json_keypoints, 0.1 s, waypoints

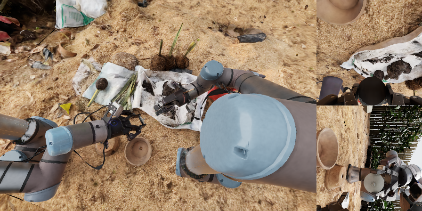R 241 -136 231, -51 86 -6, -5 4 100, 88. L 197 -73 233, 39 -66 -64, 86 51 0, 48. Camera 46 -163 788, 38 2 -93, 2 -100 -1
{"right": {"points": [301.8, -238.9, 237.9, 244.0, -137.7, 177.0, 238.3, -133.5, 284.4]}, "left": {"points": [150.5, 6.2, 309.9, 226.6, -55.7, 232.9, 167.9, -90.5, 233.1]}}

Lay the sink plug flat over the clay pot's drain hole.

{"right": {"points": [291.9, -226.5, 229.2, 230.2, -123.6, 175.4, 230.6, -123.4, 283.0]}, "left": {"points": [150.2, 6.3, 309.5, 209.5, -65.6, 232.6, 185.6, -79.9, 232.6]}}
